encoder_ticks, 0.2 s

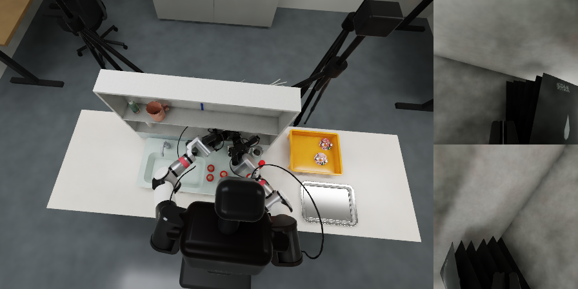R joints -48 -17 32 -91 17 59 23, 528 -68 183, 84 3 -53, -44 -52 -73, 0. L joints -61 35 -39 -76 41 38 31, 547 28 173, 74 -40 -53, 5 -76 64, 0. Camera 66 49 1331, 32 2 -95, 8 -100 1
1501,1853,2413,1007,2239,2714,2308,0,1358,2444,1609,1185,2519,2477,2395,0

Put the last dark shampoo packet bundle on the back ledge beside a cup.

1497,1846,2423,1003,2233,2712,2314,0,1358,2443,1609,1181,2522,2476,2396,0
